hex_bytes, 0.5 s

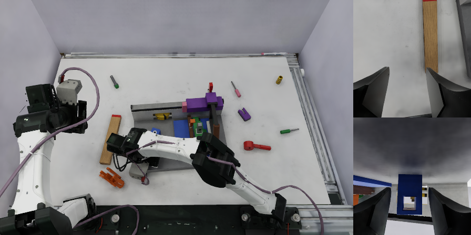R -90 901 447, 16 87 47, -96 3 29, 54. L -332 752 434, 9 77 63, 99 1 -16, 54. Camera 954, 0 86 52, 100 0 0

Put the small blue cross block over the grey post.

7FC7FF7F98017F87FD655800800800800800800633
